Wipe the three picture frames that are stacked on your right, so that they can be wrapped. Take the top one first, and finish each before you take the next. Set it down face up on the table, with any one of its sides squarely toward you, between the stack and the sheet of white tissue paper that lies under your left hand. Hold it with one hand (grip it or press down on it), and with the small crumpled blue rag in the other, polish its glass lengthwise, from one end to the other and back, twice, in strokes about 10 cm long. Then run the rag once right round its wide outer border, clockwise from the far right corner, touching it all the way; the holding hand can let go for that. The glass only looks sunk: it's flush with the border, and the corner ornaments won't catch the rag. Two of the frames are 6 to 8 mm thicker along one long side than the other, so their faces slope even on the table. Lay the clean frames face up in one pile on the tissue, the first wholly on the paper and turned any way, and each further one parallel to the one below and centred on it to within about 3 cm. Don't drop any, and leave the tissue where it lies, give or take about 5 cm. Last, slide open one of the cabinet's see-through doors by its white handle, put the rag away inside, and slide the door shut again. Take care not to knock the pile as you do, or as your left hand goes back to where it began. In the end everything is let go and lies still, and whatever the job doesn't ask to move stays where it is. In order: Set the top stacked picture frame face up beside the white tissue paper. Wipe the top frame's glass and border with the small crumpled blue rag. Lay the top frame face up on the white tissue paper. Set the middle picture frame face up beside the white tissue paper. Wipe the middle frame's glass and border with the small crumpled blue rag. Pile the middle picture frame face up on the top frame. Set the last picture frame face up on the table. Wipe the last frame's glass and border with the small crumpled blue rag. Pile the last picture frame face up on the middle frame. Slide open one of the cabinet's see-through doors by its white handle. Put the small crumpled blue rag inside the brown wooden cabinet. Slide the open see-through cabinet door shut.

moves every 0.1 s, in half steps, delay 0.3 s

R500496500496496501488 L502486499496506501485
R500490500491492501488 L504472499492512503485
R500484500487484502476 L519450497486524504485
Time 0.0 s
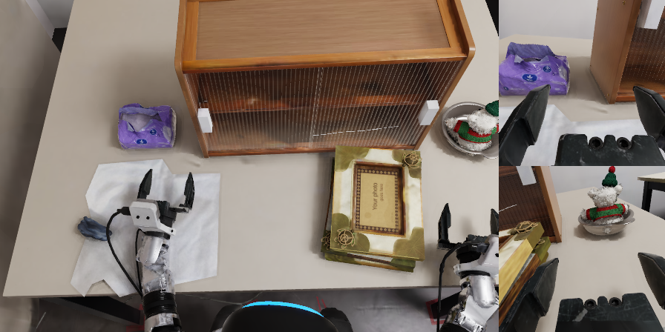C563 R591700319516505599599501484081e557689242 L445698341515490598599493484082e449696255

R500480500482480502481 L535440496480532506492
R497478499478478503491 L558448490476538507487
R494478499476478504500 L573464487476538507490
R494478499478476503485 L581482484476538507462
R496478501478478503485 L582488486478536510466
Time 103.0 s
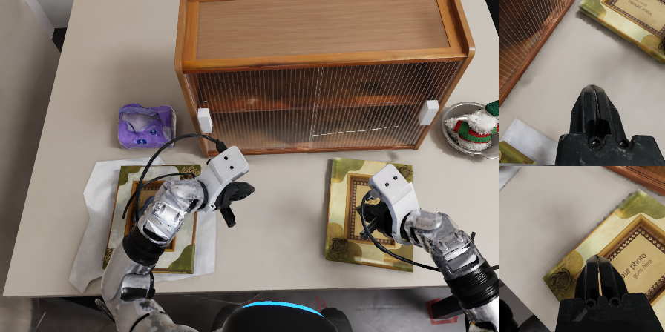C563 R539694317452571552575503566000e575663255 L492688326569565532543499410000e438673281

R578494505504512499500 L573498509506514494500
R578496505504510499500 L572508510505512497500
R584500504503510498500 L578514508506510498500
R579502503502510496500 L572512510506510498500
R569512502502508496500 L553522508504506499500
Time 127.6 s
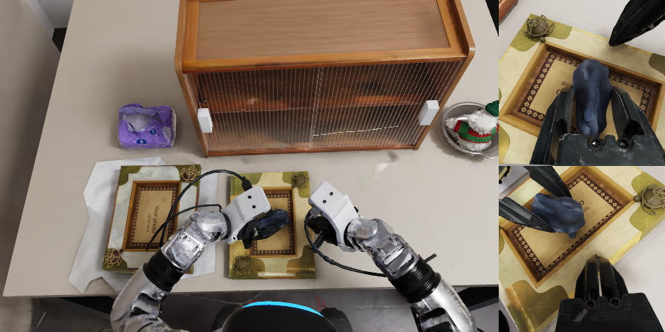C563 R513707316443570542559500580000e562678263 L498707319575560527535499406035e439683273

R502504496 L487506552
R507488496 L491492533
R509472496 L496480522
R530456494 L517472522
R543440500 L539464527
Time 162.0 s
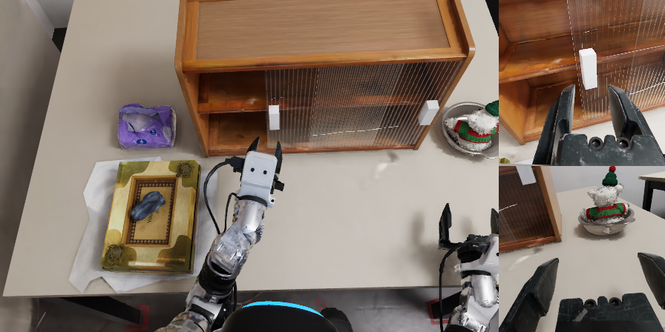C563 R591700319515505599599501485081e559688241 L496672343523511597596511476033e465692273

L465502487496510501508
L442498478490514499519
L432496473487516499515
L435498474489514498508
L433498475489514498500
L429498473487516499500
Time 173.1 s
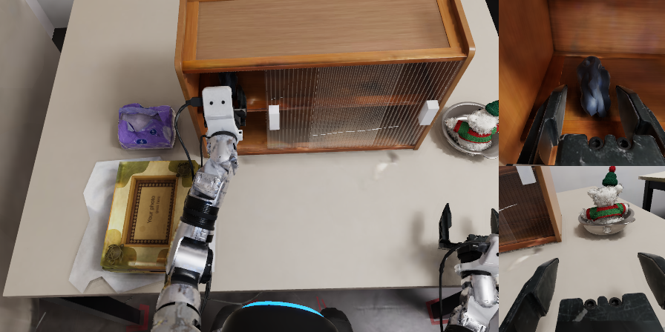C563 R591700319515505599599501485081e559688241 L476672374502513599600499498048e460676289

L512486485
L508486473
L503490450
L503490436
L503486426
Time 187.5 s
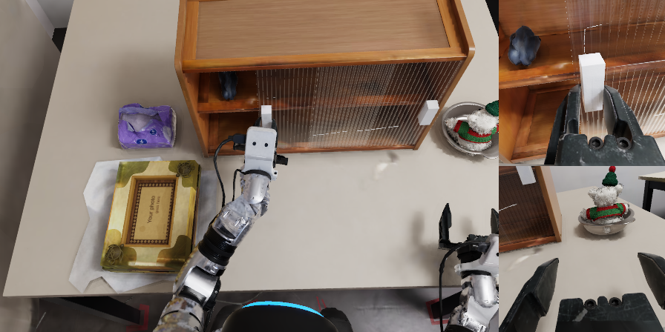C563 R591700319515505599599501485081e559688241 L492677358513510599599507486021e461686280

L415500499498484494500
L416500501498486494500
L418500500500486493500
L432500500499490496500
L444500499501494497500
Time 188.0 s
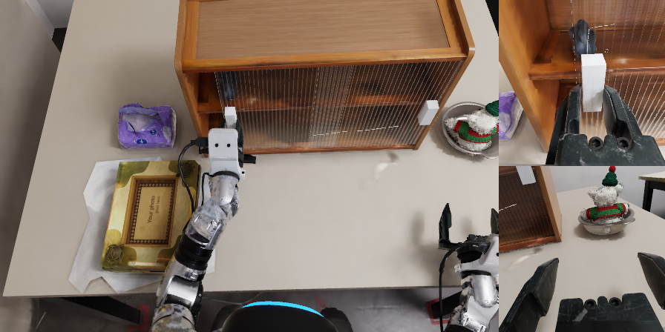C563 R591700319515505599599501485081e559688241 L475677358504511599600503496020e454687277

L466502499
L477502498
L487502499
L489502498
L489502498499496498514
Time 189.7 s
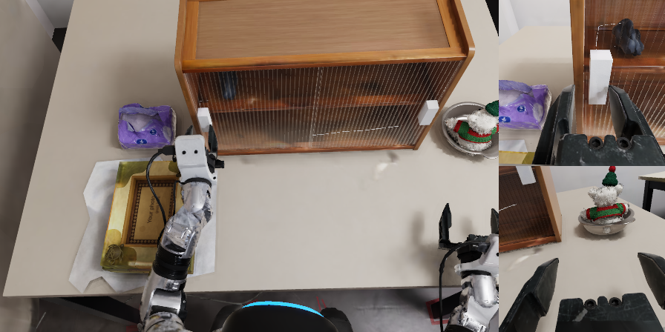C563 R591700319515505599599501485081e559688241 L463677353498511599600502502033e447689272

L504496471
L505496475
L504498481
L503500483
L503500483
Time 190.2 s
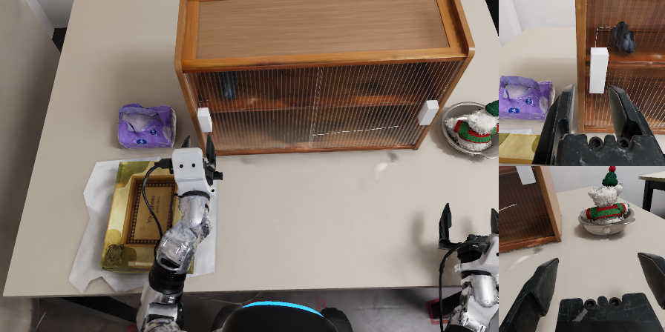C563 R591700319515505599599501485081e559688241 L463674347499510599600502501033e446690269

L505500482
L503500483
L504504488
L504506495
L505508497
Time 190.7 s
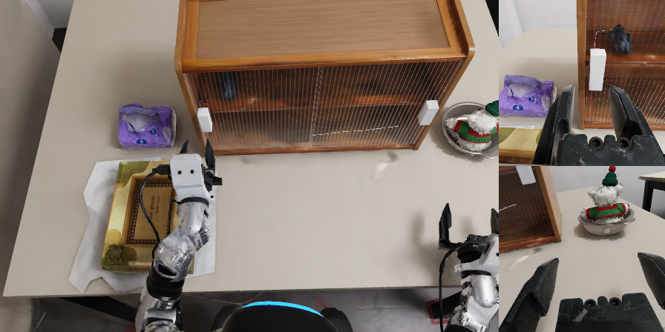C563 R591700319515505599599501485081e559688241 L463672344499510600600502501033e446690268

L505508497
L505508497
L505508497
L504506499
L503504501
L502504499
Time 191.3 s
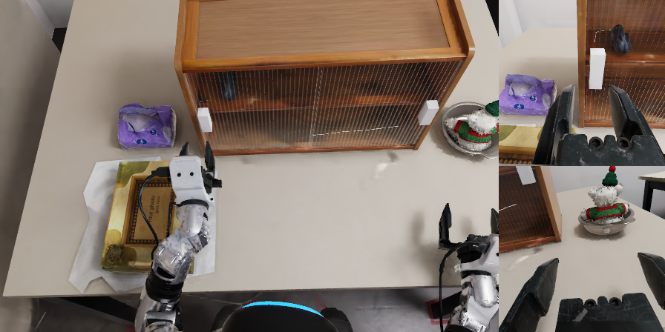C563 R591700319515505599599501485081e559688241 L463673343499510599600502501033e446691267

hold
hold
hold
hold
L489500498502502499540
L476502497502506499540
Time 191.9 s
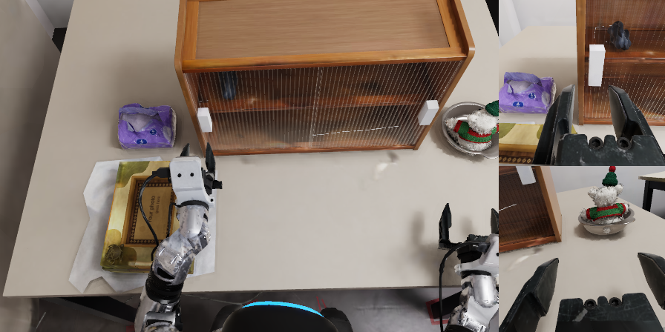C563 R591700319515505599599501485081e559688241 L464673343499511599600501501033e445691266

L452502493502510499533
L442500493503512498515
L452498496503508498505
L460496498503506498500
L462496497503506498500
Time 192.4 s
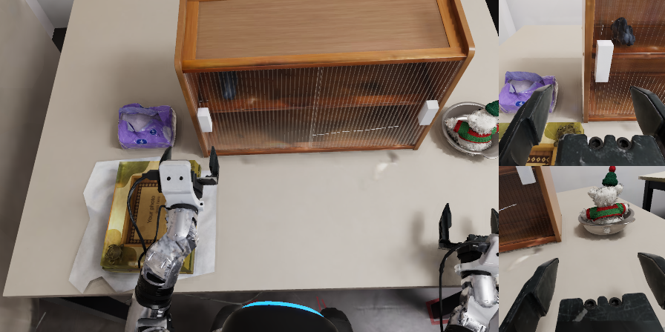C563 R591700319515505599599501485081e559688241 L458675341506512599600502494080e441690263

L459500496502506499500
L464498497
L471498500503502501500
L476498499503502501500
L474498498
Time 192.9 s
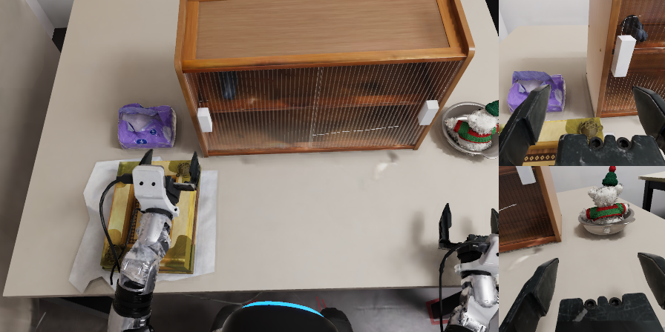C563 R591700319515505599599501485081e559688241 L450676340512510599599500488080e435688257

L473498499501502502500
L473498499
L477498498
L484496498
L488496501
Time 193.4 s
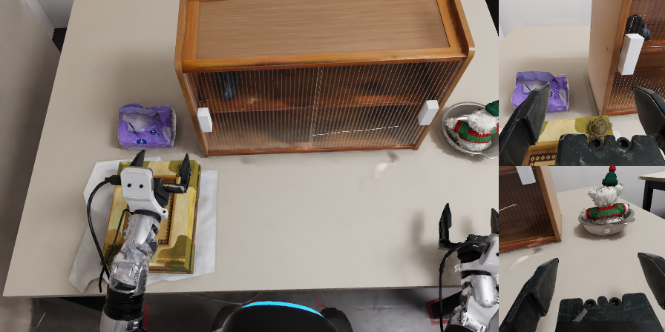C563 R591700319515505599599501485081e559688241 L447676340515510598599500485080e434687256

L490498499
L490498499
L490496499
L493498500
L496500501
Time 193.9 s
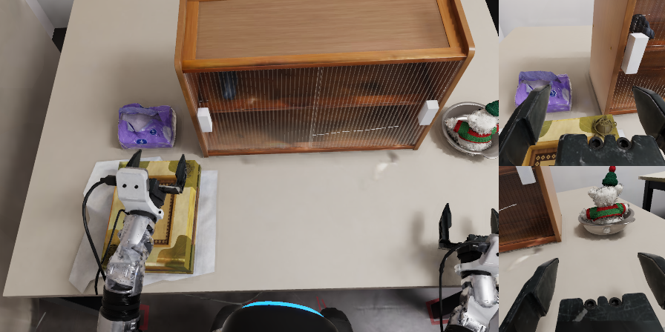C563 R591700319515505599599501485081e559688241 L446676340515510598599500485080e433687255

hold
hold
hold
hold
hold
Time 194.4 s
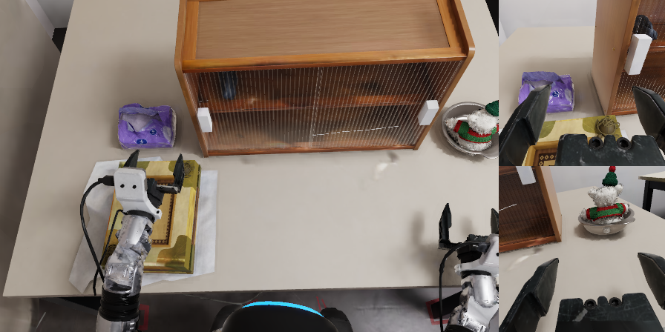C563 R591700319515505599599501485081e559688241 L445676340514509599599501486080e433686255

hold
hold
hold
hold
hold
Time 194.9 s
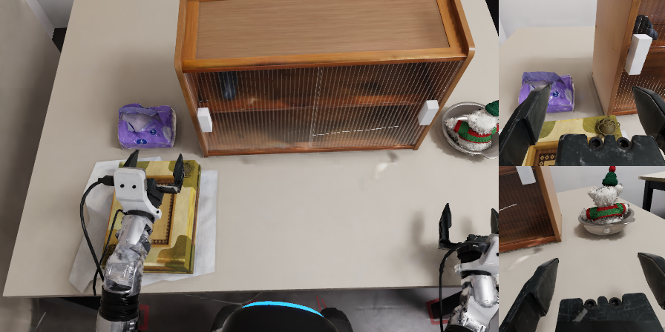C563 R591700319515505599599501485081e559688241 L445676340514509599599501486080e433686255

hold
hold
hold
hold
hold
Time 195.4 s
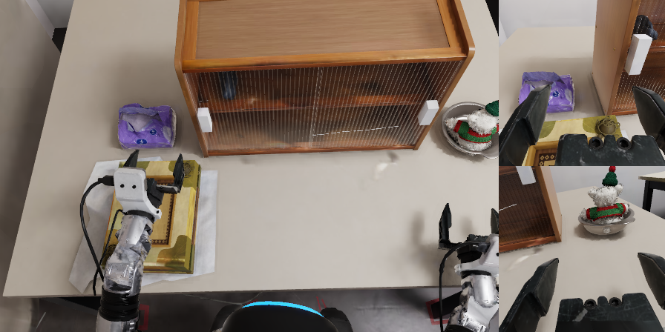C563 R591700319515505599599501485081e559688241 L445676340514509599599501486080e433686255

done
